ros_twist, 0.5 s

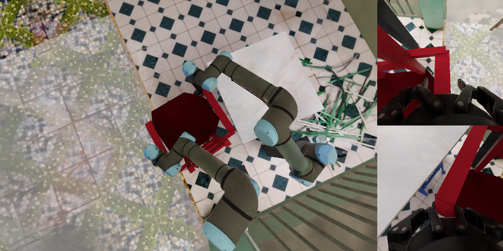R 636 178 -3, -24 -25 -94, -58 81 -7, 46. L 312 591 1, -25 -3 -97, -8 100 -1, 84. Camera 349 422 1197, 9 -4 -99, -41 -91 0

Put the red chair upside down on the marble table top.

right_twist: {linear: {x: 0.000, y: 0.000, z: 0.000}, angular: {x: 0.00, y: 0.00, z: 0.00}}
right_gripper: {position: 0.006}
left_twist: {linear: {x: -0.026, y: 0.171, z: 0.137}, angular: {x: -0.63, y: -0.09, z: 0.00}}
left_gripper: {position: 0.087}
